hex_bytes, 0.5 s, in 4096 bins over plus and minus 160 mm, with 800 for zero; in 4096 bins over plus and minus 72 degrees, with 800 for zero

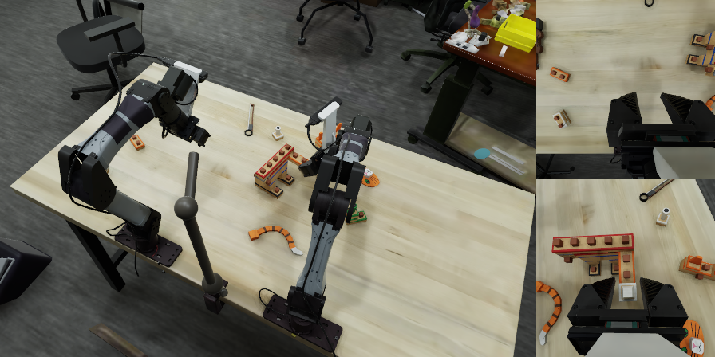R 125 961 850, -58 69 44, 64 4 77, 50. L -218 860 853, 19 90 38, 87 3 -50, 51. Camera 1064, 0 78 63, 100 0 0

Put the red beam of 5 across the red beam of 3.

7986442D0696732A0E748B1FDF599669B81FA37ECA
